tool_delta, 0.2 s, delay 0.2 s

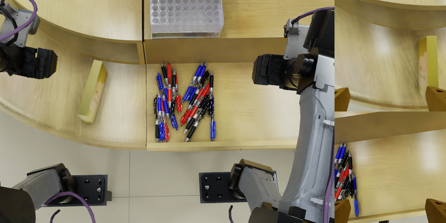R 262 614 284, 5 90 42, 99 0 -11, 74. L -299 618 320, 8 89 45, 98 2 -21, 73. Camera 837, 1 95 30, 100 -1 0

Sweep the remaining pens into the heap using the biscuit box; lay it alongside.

R500500500500500500501 L499487498496497503501
